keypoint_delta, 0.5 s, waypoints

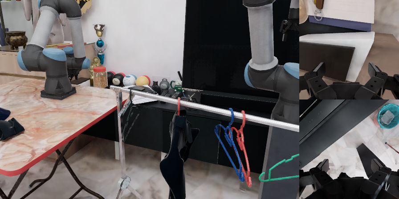R 718 177 1397, -2 100 -1, 48 0 -87, 85. L -594 577 2057, -6 92 39, -38 33 -86, 85. Camera 1229, 0 33 94, 100 0 0

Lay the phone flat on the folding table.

R500500500 L499513501500500501500500501
